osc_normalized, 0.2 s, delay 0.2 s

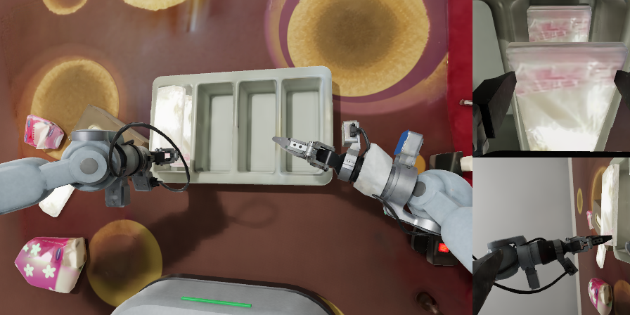R 380 -140 297, 34 94 -5, 0 -5 -100, 101. L 375 170 146, 17 1 -99, 0 100 1, 76. Camera 294 -199 901, 9 23 -97, 2 -97 -23

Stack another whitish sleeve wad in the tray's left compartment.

[0.000, 0.000, 0.000, 0.000, 0.000, 0.000, -1.00, -0.009, 0.003, -0.116, -0.014, 0.051, 0.000, 0.30]
